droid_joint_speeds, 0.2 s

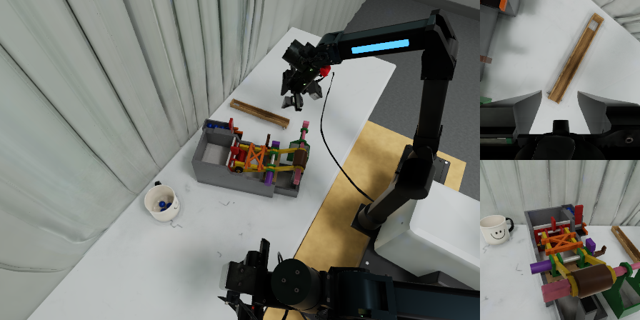R joints 3 111 83 -39 -1 148, 457 -211 156, 37 7 -93, 57 -80 16, 49. L joints 24 42 34 -23 1 0, 262 378 278, 77 36 -53, -42 91 1, 44. Camera 192 420 874, 30 -42 -86, -83 -56 -1

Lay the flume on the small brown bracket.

[-0.08, 0.59, 0.20, 0.08, 0.03, 1.14, 0.41, 0.01, 0.00, -0.01, 0.01, 0.01, 0.01, 0.46]
